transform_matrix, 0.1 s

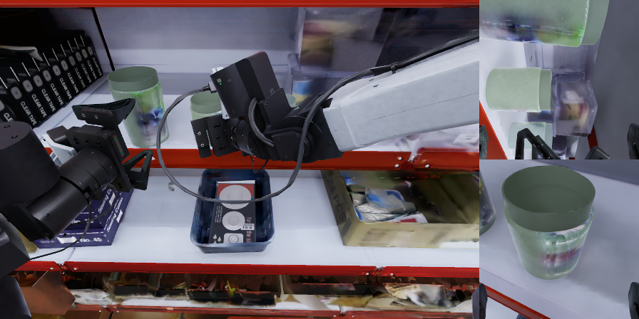R 335 43 78, 83 36 -43, 41 -91 4, 98. L 259 186 115, 97 -26 0, 1 4 100, 98. Camera -73 6 332, 77 2 -64, 2 -100 0
right matrix: 0.378 0.414 0.828 0.335 0.213 -0.909 0.358 0.043 0.901 0.041 -0.432 0.078; gripper: 0.098
left matrix: 0.257 0.012 0.966 0.259 0.966 0.035 -0.257 0.186 -0.037 0.999 -0.003 0.115; gripper: 0.098

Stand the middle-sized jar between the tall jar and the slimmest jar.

right matrix: 0.371 0.413 0.832 0.314 0.176 -0.911 0.374 0.036 0.912 0.008 -0.411 0.097
left matrix: 0.259 0.013 0.966 0.258 0.965 0.036 -0.259 0.184 -0.038 0.999 -0.003 0.116
